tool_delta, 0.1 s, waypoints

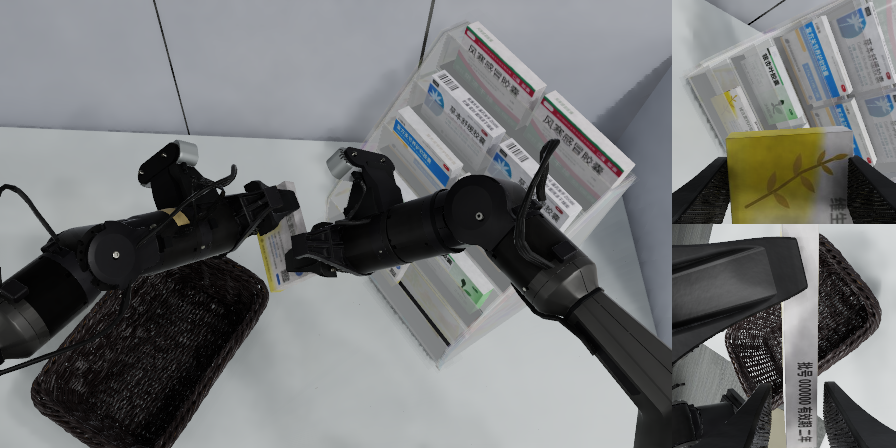R -9 598 302, -71 69 12, 69 65 33, 28. L -52 599 363, 62 55 56, 68 -74 -2, 60. Camera 897, 3 86 50, 100 -4 0

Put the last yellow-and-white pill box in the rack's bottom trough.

R498502502499499500492 L500499501500500500497
